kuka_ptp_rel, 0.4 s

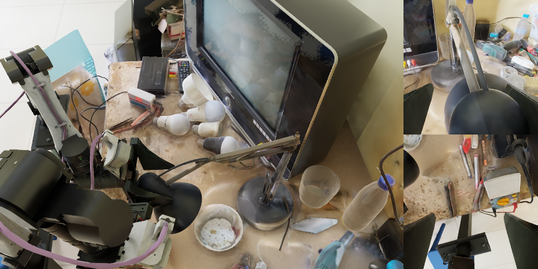R joints -27 92 115 -86 -5 -7, 280 -362 316, 45 -13 -88, -31 -95 -2, 86. L joints -62 117 68 61 -54 6, 367 -166 226, 98 -13 13, -14 -99 6, 87. Camera 390 -579 944, 8 60 -80, 99 -13 0

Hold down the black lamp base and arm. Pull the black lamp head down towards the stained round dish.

R: GRIP(87.0)
L: PTP_REL {A1 -3.20, A2 -6.52, A3 -4.10, A4 -1.32, A5 -3.69, A6 1.59}
L: GRIP(86.9)
